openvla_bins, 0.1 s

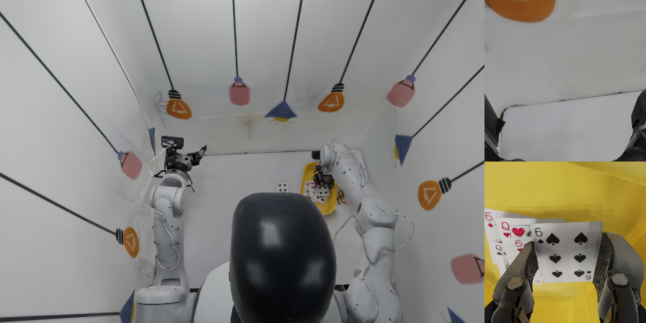R 366 105 1318, 3 52 85, 100 -3 -1, 52. L -200 -62 1067, 13 -74 66, 99 9 -9, 120. Camera 1258, -2 -45 -89

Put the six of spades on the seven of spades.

128 125 120 128 128 128 105 128 128 128 128 128 128 255
